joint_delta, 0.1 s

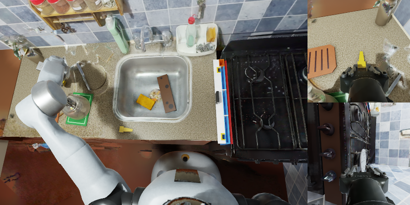R joints -155 50 78 91 -40 33 36, 180 -639 434, 96 0 -29, 29 0 96, 30. L joints 131 55 -13 -60 144 13 -31, 535 712 424, 12 49 -86, 97 -24 0, 29. Camera 148 7 1363, 26 16 -95, 3 -99 -16

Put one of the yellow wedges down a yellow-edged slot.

R500500500500500500500499 L462506513490505513486471
